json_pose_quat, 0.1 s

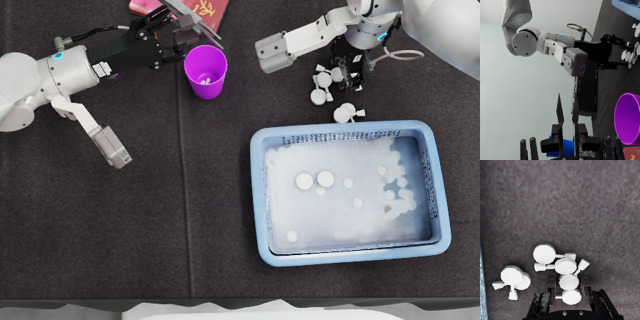R 493 -171 13, 0 0 -100, 97 25 0, 34. L 494 66 150, 36 -93 7, -12 -12 -99, 26. Camera 132 8 846, 25 -2 -97, 0 -100 2
{"right": {"position": [0.493, -0.171, 0.013], "rotation": [0.000, -0.613, -0.790, 0.001], "gripper": 0.034}, "left": {"position": [0.494, 0.066, 0.150], "rotation": [0.075, -0.176, 0.659, -0.728], "gripper": 0.026}}

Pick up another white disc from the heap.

{"right": {"rotation": [-0.001, -0.613, -0.790, 0.002], "gripper": 0.032}, "left": {"gripper": 0.025}}
